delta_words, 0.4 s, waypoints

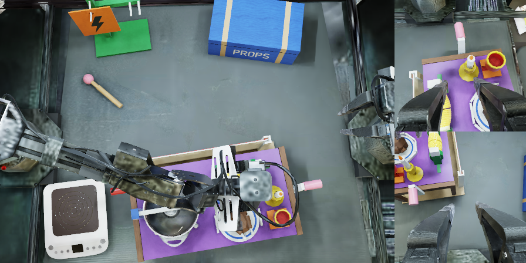R 277 677 163, -70 71 -3, -5 -1 100, 28. L 114 729 47, 74 66 6, 6 2 -100, 35. Camera 949, -1 98 21, 100 1 0

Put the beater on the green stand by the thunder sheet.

R right 0 tipaway 0 open 1 L left 107 down 23 away 121 tipaway 3 cw 17 tipleft 13 open 1
